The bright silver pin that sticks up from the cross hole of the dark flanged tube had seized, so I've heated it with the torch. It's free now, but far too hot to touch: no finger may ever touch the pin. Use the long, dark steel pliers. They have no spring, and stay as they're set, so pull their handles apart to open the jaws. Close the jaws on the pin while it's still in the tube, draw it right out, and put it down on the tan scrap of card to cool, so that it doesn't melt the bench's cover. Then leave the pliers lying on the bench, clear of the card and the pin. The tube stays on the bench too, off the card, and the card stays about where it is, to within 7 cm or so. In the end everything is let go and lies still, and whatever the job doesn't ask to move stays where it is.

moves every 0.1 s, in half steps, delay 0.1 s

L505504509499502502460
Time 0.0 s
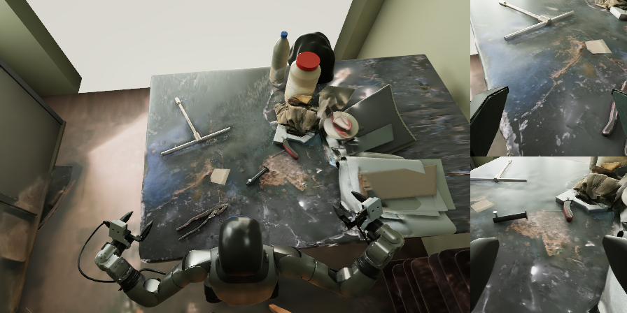C562 R587704319448526581584503553082e583714256 L416728310539527588592493461082e430733250

L510506517498502504460
L527514539497506512460
L540520555495508517478e493496512
L560530581491512529490e486492524
L577534598488516534500
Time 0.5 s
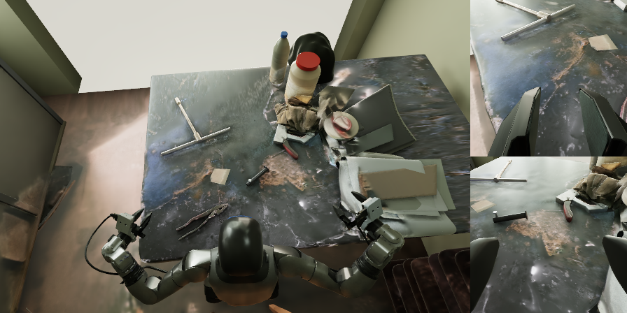C562 R587704319448526581584503553082e583714256 L421731319539534585591501458028e429732254

L589536610487518547500
L592542609483516553500
L591544600482514566500
L589546590481510572500
L583540573490514582500
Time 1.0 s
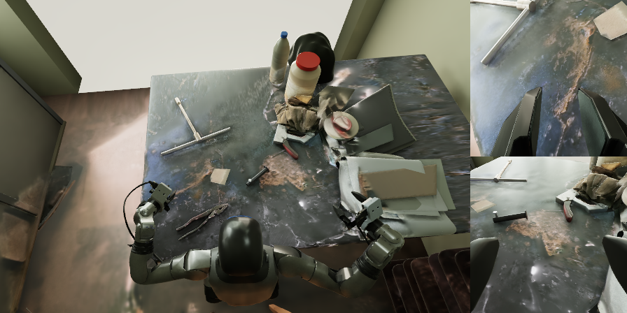C562 R587704319448526581584503553082e583714256 L441736344528556578576537446028e425724271

L578538558495516591500
L566546535499522597500
L557548525502526607500
L536546512503534614500
L531518513512544613500
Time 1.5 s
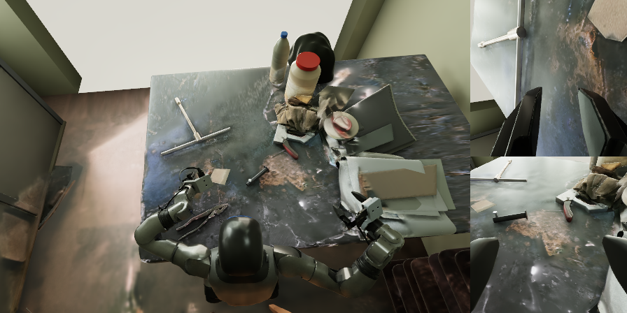C562 R587704319448526581584503553082e583714256 L460738355503562578518577439028e428711293

L524514505512560609500
L524518499508572603500
L523516492505584595500
L528516485504592590500
L525516476500600584500
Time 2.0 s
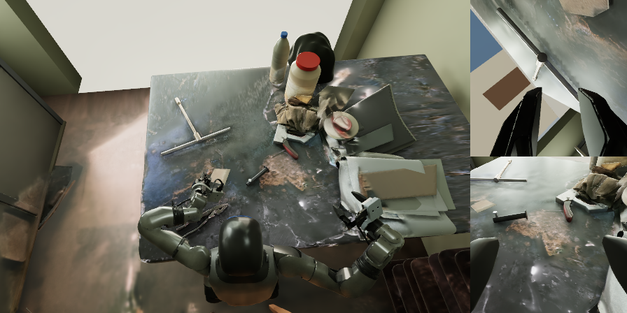C562 R587704319448526581584503553082e583714256 L465739355504556583434563460028e431701296

L523514470500606580500
L517518459492610572500
L512524449487612570500
L502530438474608565500
L494526435466602562500
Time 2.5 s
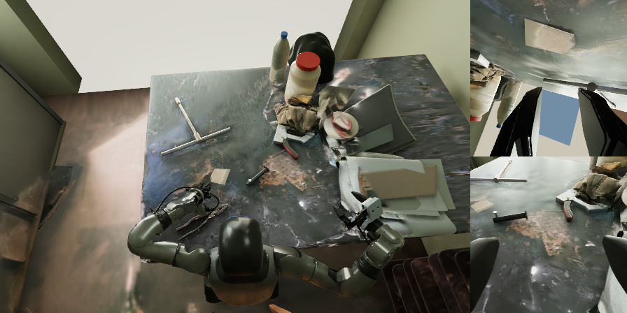C562 R587704319448526581584503553082e583714256 L470743346534570563406520529028e428698287

L483526430455592562500
L475524429449584561500
L469520433445570562500
L466516436445558562500
L470510447452546554500
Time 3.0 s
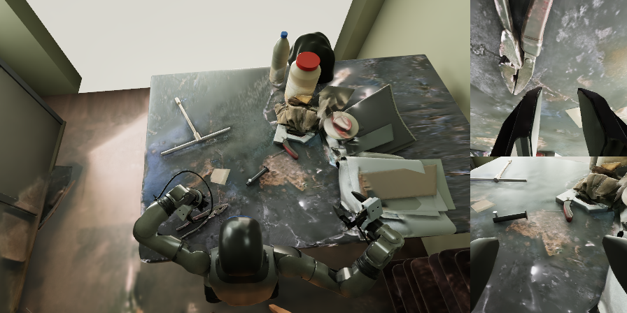C562 R587704319448526581584503553082e583714256 L467750328519598505437508577028e434693295

L475506455459538548500
L478502469469528539500
L480502475476522533500
L484502485485512522500
L490500492490508515500e531474508
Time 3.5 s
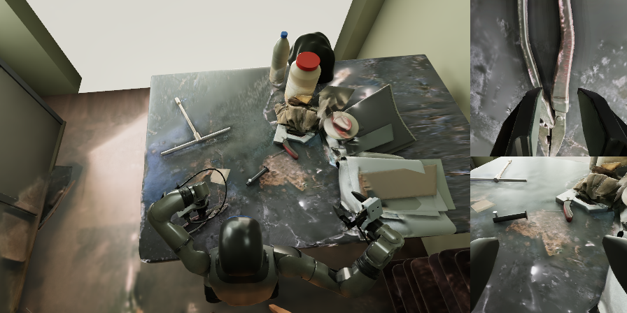C562 R587704319448526581584503553082e583714256 L464753319490597477454516587028e443690304

L494498500497504507500e523476501
L497498503
hold
L501496503
L502496505
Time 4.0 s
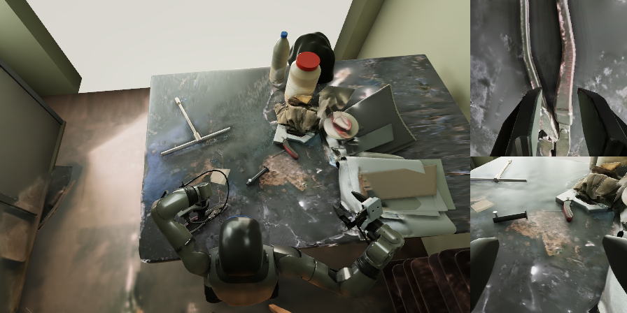C562 R587704319448526581584503553082e583714256 L463753319486596476455516588028e446688305

L502494505
L502496505
L502496505
hold
hold
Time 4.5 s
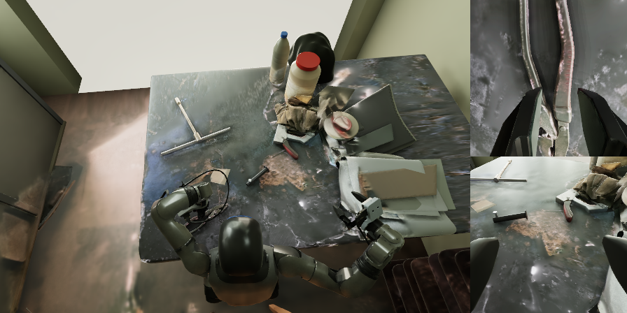C562 R587704319448526581584503553082e583714256 L463753319487596476455515588028e446687305

hold
hold
L500506500
L497510501
L497514501
L497514501
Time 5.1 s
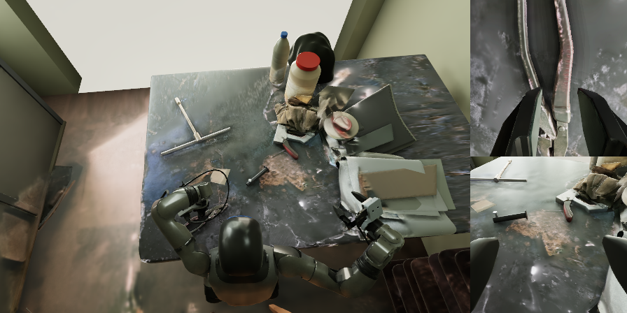C562 R587704319448526581584503553082e583714256 L463754319487596477455515588028e447688306

L497516501e509496504
L498514499e511496505
L498516499
L498516499
L498516499
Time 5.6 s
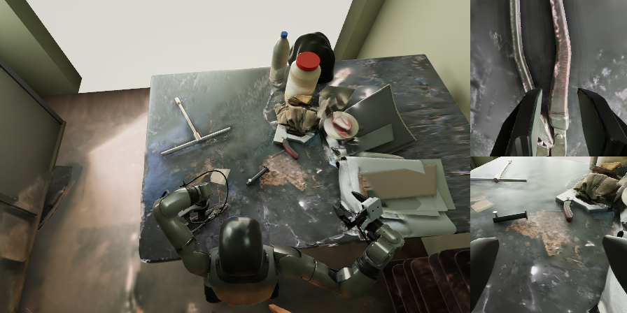C562 R587704319448526581584503553082e583714256 L463756320486596477455515588028e448688306

L500514500
L501514498
L501514498
L499514497
L500514500
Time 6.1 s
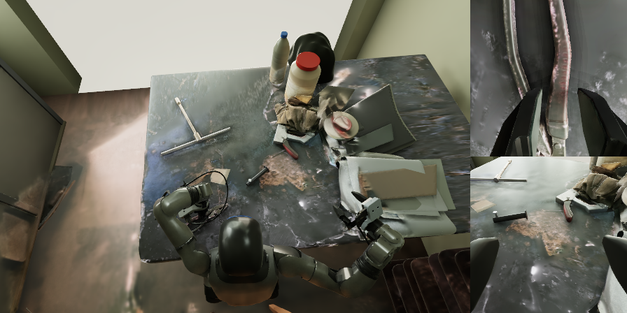C562 R587704319448526581584503553082e583714256 L463759320487596477455515588028e448689307

L500514500
L500514500
L499512497
L500500500
L500500500
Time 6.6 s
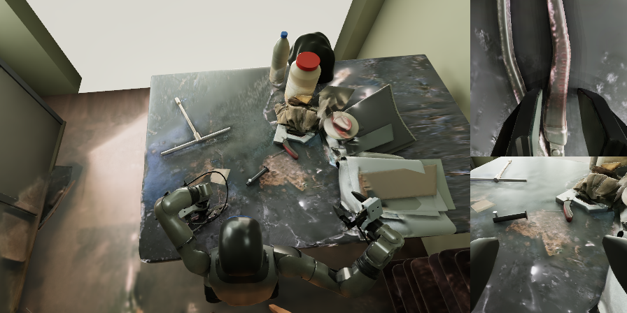C562 R587704319448526581584503553082e583714256 L463761320486596477454515588027e448690308

L500498500
hold
hold
L497500503
L497500503
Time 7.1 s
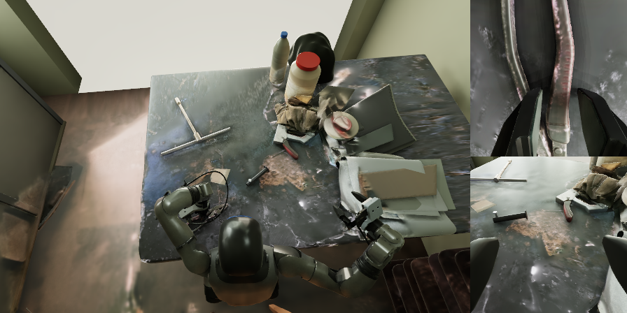C562 R587704319448526581584503553082e583714256 L463761320487596476454516587027e448690308

hold
hold
hold
hold
R500500500500500500460 L500500500502500501473
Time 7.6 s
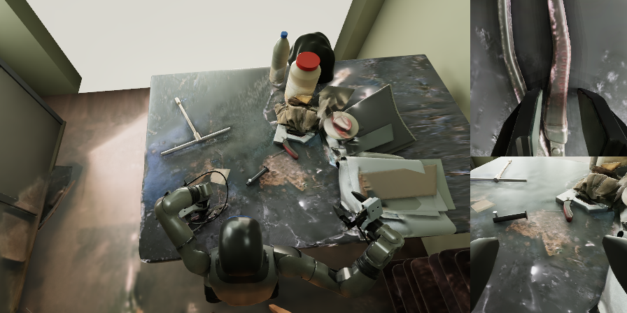C562 R587704319448526581584503553082e583714256 L463761320487596476454515588027e448690308

R500500500500500500460 L500500500502500501473
R500500500500500500460 L499500502502500501484
R500500500500500500468 L499502502502500501484
R500500500500500500481 L499500502502500501484
R500500500500500500493
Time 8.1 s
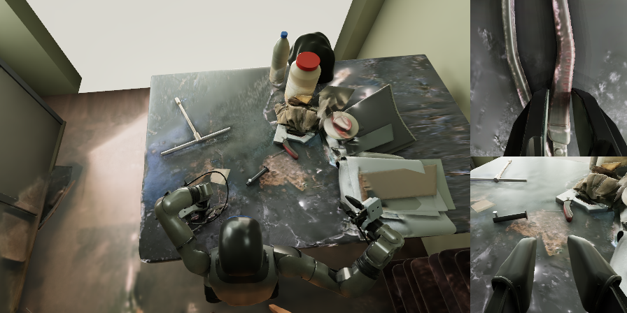C562 R587704319448526581584503553019e583714256 L463761320487596476454515588017e448690308

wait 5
L500498500
L500494500
L504484502501498498490
L507472499500496496490
R498504499502496501500e496488488 L521462502500492489490
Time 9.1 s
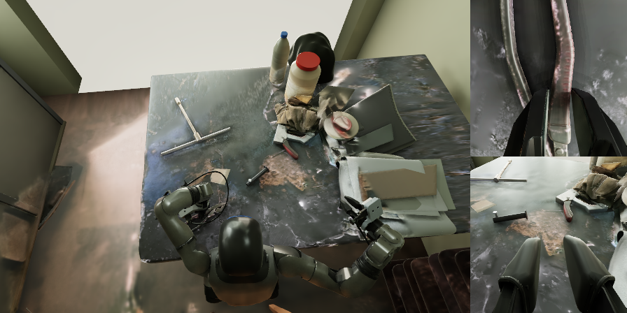C562 R587704319448526581584503553019e583715256 L463759320486597478454513588017e448689308

R494508498503492499500e495490487 L534458507504490484490
R485518494506480500500 L555462509506484479490
R481524492509474499500 L566464507507478477490
R476542484510466502500 L581472507508472475490
R473554481507464503500 L592478507509468473490
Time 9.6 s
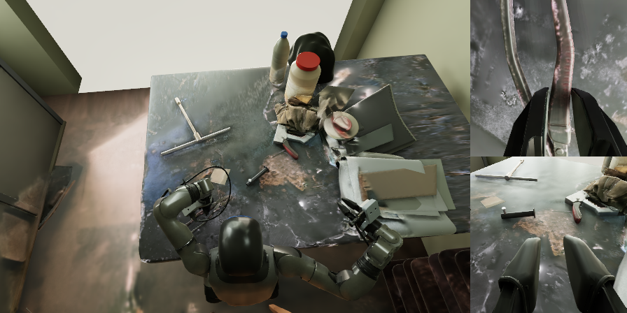C562 R584709318437523574576501565019e583714254 L472752324498599486445511583017e450685306

R473564476507466505500e492492477 L602484503508462475490
R470564473507468509500 L607486503507456477490
R473558472510478513500 L611490498501446481490
R475552470511486515500 L614494497498438484490
R475552470507496514500 L615498499495428487490
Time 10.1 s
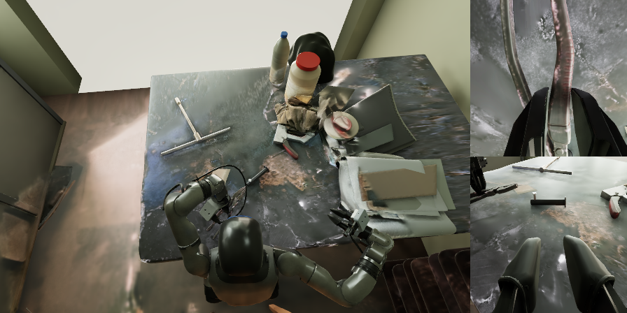C562 R579724312423517561562503578019e580713250 L493750324509599493425512565017e462681307

R474558468501500513500 L612498500493422491490e567500506
R473558470502508512500 L610500501489414491490e559510509
R470560473499510508500 L610498501486410492490
R465560475498514506500 L608498501482406491490
R460560477498516504500 L599498506480404490490
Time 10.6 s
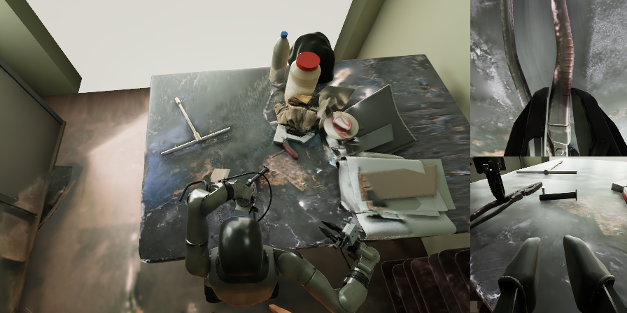C562 R573737305426510566567509574019e575718243 L513753322510599492402511513017e477682309

R454558479501516498500 L588494512481408488490e528526511
R449556481502516494500 L581496514481412488490e521528513
R447550487504514491500 L568492513486428488490
R448544490505512489500 L557492513490440487490
R453534494503508488500e469508481 L538488513495460487490
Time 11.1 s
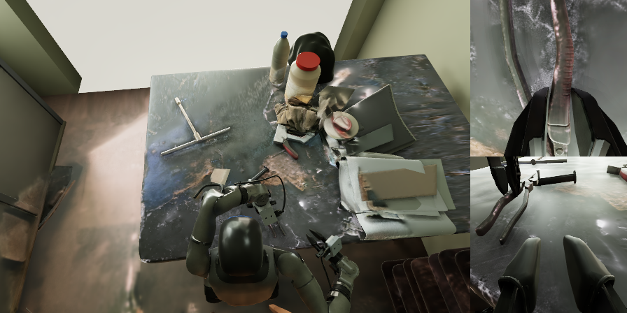C562 R564749302436511576577505563019e567723235 L527755323517598489410511457017e485687310

R458528496503506488500e476506486 L525490512497474490490
R469518496503502493500 L519488512499486491490
R477512497502502494500 L515488510501492492490
R486506498 L513488512502494490490
R490500498 L511488509504496491490
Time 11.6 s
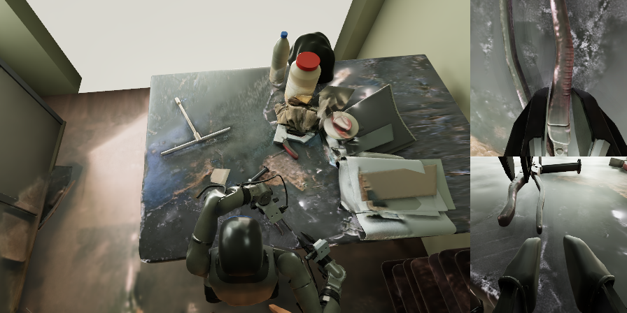C562 R558754301440514579579500561019e562725232 L528755323519597488415510448017e487688310

R494498498 L511488509504496491490
R496498498 L508492507502496494490
R496498498 L505494504
R496498498 L505496504
R496498498 L503496503
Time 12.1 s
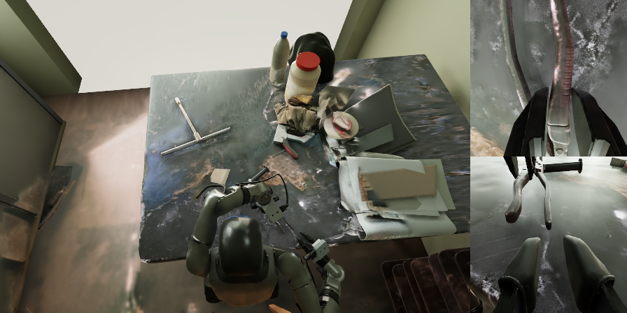C562 R558753301440514579579499561019e562725232 L529754324522597489416513447017e486688310

L503498503
hold
hold
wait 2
R491500516 L498500499499500497490
R482498529501500503500 L498498499498500495490
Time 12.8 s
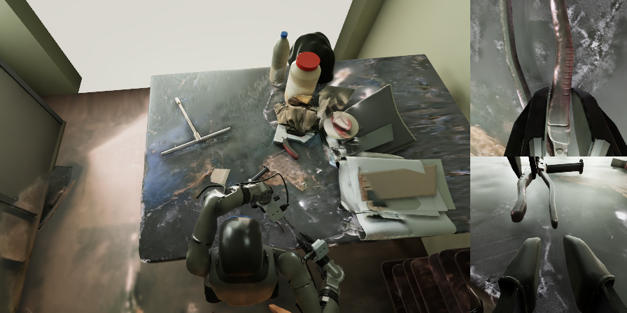C562 R558753301440514579579499561019e562725232 L530754324523597490417514447017e486687310

R471498544 L499498497499502493490
R466498551500498500500 L499500497497502492490
R469500545 L499502497499502493490
R473500539
R491500529498492499500 L496502498
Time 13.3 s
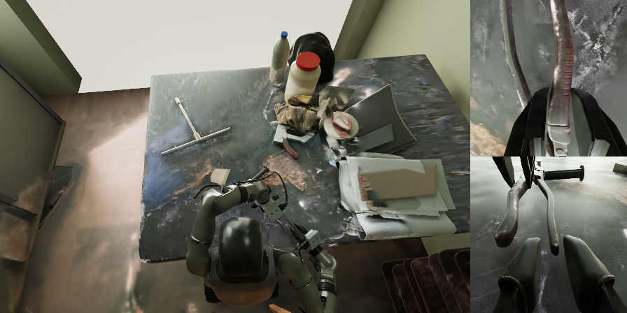C562 R552753311440513579580499560019e566728236 L530753324529595489418518446017e484687310

R502500522498484499500
R521500524498476499500 L497502501
R532500528499470502500
R541500536499466502500 L496502498
R545500542499466502500 L497502497
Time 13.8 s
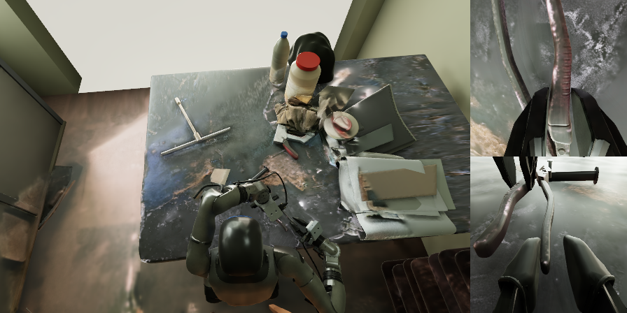C562 R554753317424514564564499577019e574730246 L530753325529595489418519446017e484687310

R542500545498464499500 L497502497
R538502546497464501500
R530500543497468501500
R526502537497474503500
R517500526497482501500
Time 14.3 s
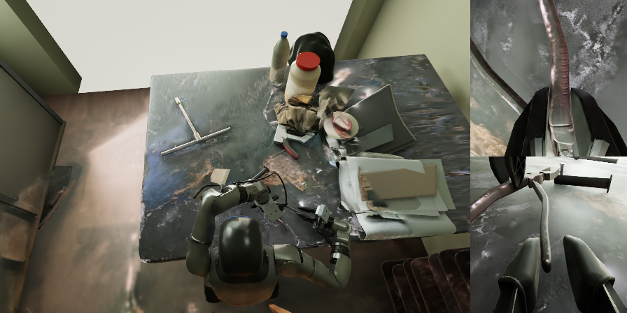C562 R559753325410513541541498591019e581735263 L530753324529595489418519447016e484687310

R514500519498490499500
R509498506498500499500e509480510
R504492502503508499500
R501490498504512500500
R496486498506510500500 L503498503
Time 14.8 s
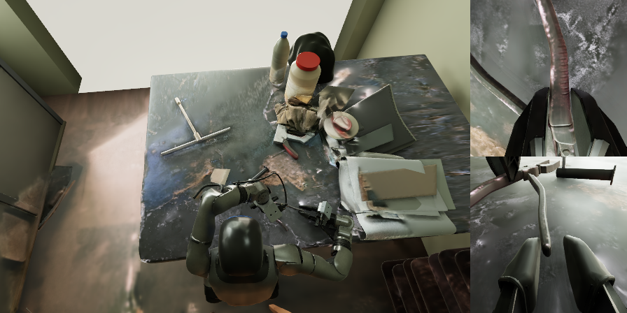C562 R561755325408515537538503592019e582734269 L530753324528595488417518447016e484687310

R498482506507506499500 L502498505
R498482510508502501500 L502500505
R502484512506500500500 L502500505
R503486510506500500500 L501500503
R503488510
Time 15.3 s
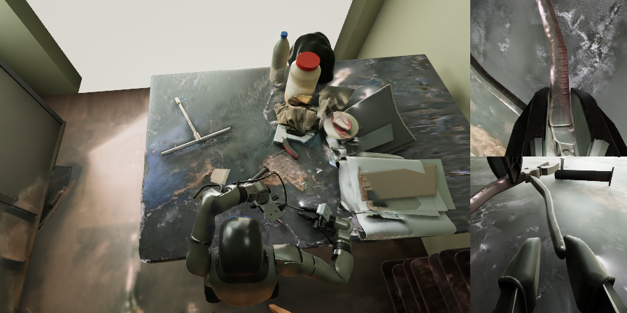C562 R560754325410514541541502591019e582733266 L530753324529595488417518447016e484687311

R503488510
R503490508
R503494503
hold
hold
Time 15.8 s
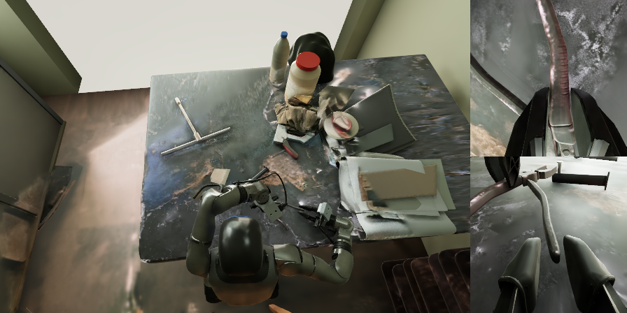C562 R561753326410513541542500591019e582733266 L530753324529595489417518447016e484687311

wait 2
R500500504 L501500503
R503502508499500497500 L502500505
R502504512498500495500 L501500513
R498508514494500493500 L501500520
R493510517493500495500 L496502524
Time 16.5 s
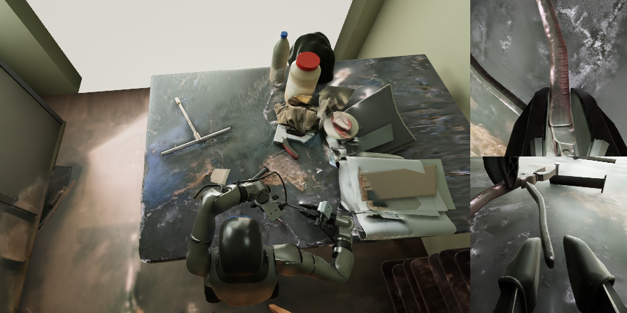C562 R561752327410514541541498591019e583732268 L530754325528595489417518447016e484688311

R492510520493502495500 L494500526
R490510520e504490517 L488498523
R486508518e504490517 L486496523
R484504513500502500500 L487496521
R484504507499506502500 L489498517
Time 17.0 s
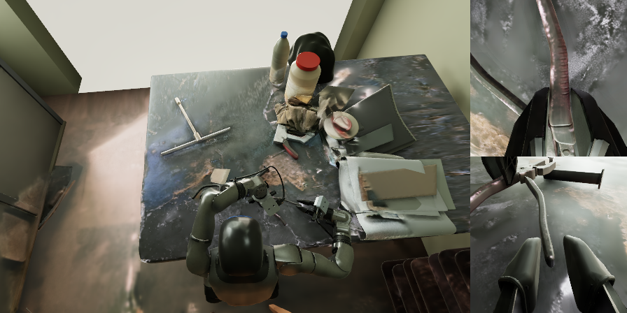C562 R559753332411518542542500591019e584730269 L528754330528595488417518447016e483690313

R484502491499514502500 L493498512
R485502479499522502500 L496498509
R479496472502532501500 L500498506
R472490469506534500500 L502496512
R463488468507534499500 L504496512
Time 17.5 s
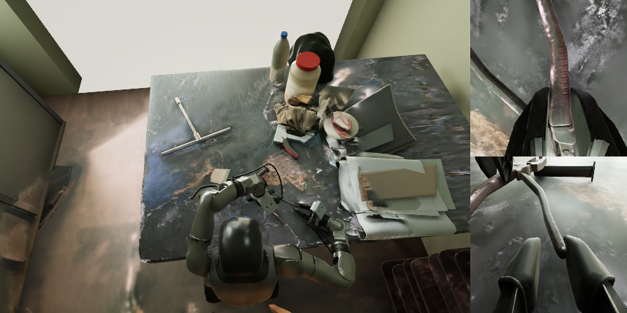C562 R556755328421519559560502580019e583727260 L527754331527595487416517448016e482691313

R463488470507534499500 L504496510
R463490474504528500500 L505496509
R465492479504522500500 L505498504
R475492488503510499500 L504496502
R481494488 L504494502
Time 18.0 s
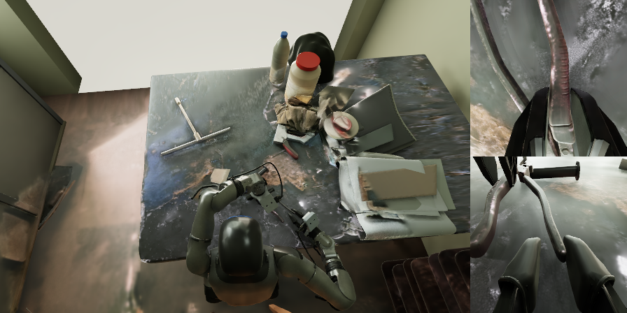C562 R552754324437518575577500564019e579723249 L527754332527596488417517448016e482691313

R486486492500492500500 L507484503501494498490
R491478496502490501500 L509474504502492496490
R494470500501488503500 L512464503500490496490
R497466501499488502500 L513456499498490495490
R497464501497488501500 L513454499498490495490
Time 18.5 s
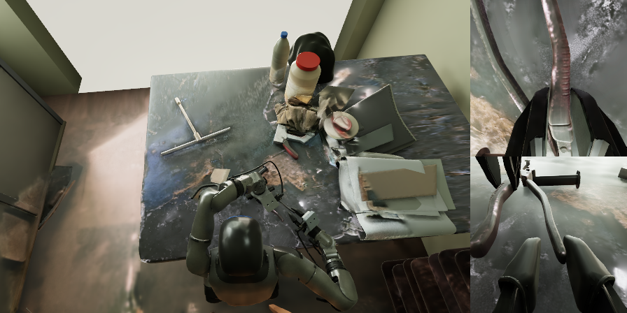C562 R551749324434518573574498567019e580720249 L526750332526596490418516444016e482689312

R502464501497490501500 L514454502499490493490
R500470500499492502500 L513464501500490494490
R498476499499494502500 L512470503500492494490
R497486497 L510480502500494496490e493500501
R494496493 L508486501e491502505
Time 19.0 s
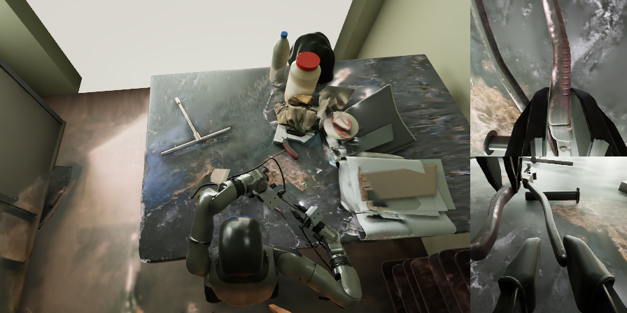C562 R552742325431518570571498570019e581716250 L527745332527596490422516440016e482686311

R494502493 L507490503
R494504493 L507490505
R494504493 L507492503
R494504493 L507492503
R496504494 L507492503
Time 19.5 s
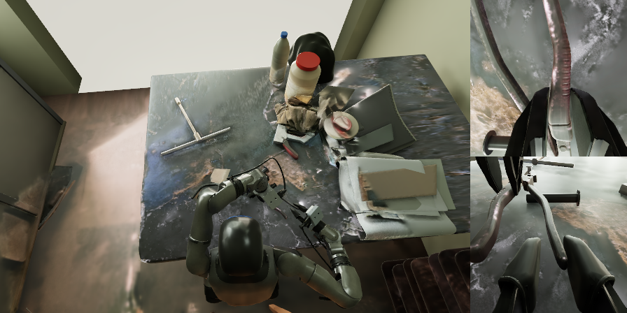C562 R552742325431517570571498570019e581715251 L527744332526596490422515440016e481687311

R496504494 L507492503
R498504495 L507494503
R493504497 L500494504
R489506500497496503500 L495494507
R476510505496494505500 L483496510501500498490
R468514511495494507500 L472500515502500501490
R455520516495494507500 L454506518500502504490
